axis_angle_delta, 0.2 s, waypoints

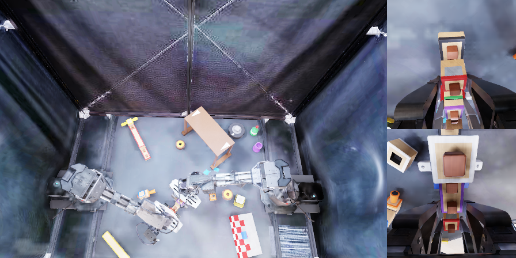R -61 31 79, -20 20 -96, -64 -77 -3, 31. L -107 70 75, 22 -10 -97, 63 78 6, 31. Camera -228 6 1245, 42 -3 -91, 1 -100 3

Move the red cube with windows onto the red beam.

right position: -0.3 -0.8 -1.9; rotation: -0.97 -0.16 0.19 2.6; gripper: 1.8
left position: -0.1 -1.1 2.2; rotation: -0.99 0.15 0.03 3.4; gripper: 1.8
